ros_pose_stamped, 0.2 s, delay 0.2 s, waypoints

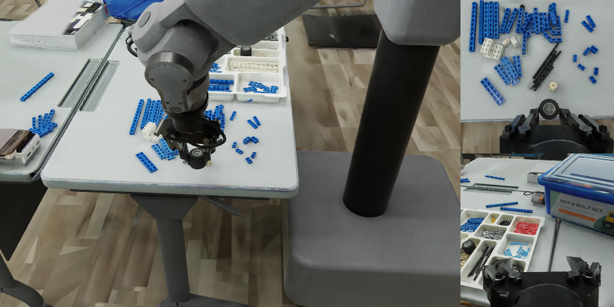R 290 -334 122, 78 19 -60, 23 -97 -1, 88. L 426 338 48, -1 -34 -94, -100 1 1, 29. Camera 326 934 568, 5 -77 -64, -100 -7 0
right_pose: {position: {x: 0.2899, y: -0.3343, z: 0.1218}, orientation: {x: -0.888, y: -0.103, z: -0.444, w: 0.058}}
right_gripper: {position: 0.0878}
left_pose: {position: {x: 0.4260, y: 0.3379, z: 0.0483}, orientation: {x: 0.692, y: -0.701, z: 0.118, w: 0.124}}
left_gripper: {position: 0.0295}

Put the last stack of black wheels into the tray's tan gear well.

left_pose: {position: {x: 0.4236, y: 0.3291, z: 0.0601}, orientation: {x: 0.694, y: -0.697, z: 0.124, w: 0.127}}
left_gripper: {position: 0.0000}
